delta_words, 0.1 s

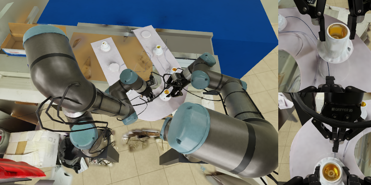R 189 839 435, -48 87 -13, -25 0 97, 44. L 110 891 433, 49 87 8, 16 0 -99, 1. Camera 942, 2 89 46, 100 -2 0

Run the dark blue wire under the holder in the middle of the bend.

R right 0 tipaway 0 close 41 L right 1 near 19 tipaway 1 ccw 7 close 1
